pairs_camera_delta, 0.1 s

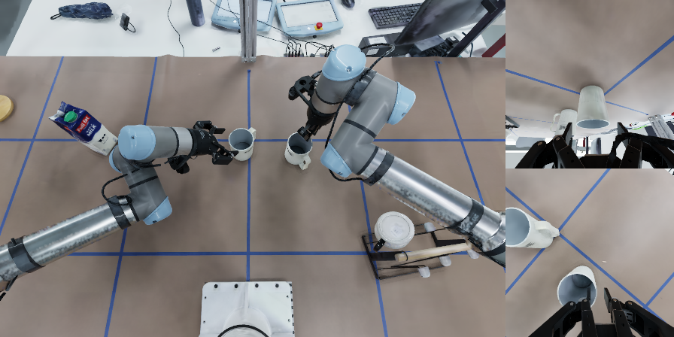R 187 -111 775, -1 35 94, 76 -61 23, 30. L -72 -84 760, 62 -9 78, -50 -81 30, 88. Camera 795, 1 -35 -94

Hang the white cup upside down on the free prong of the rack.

R: position x=-1 y=+10 z=+23 rotation rx=-0.2 ry=+0.2 rz=-0.2 grip=+1 | L: position x=+0 y=+0 z=+0 rotation rx=+0.0 ry=+0.0 rz=-0.1
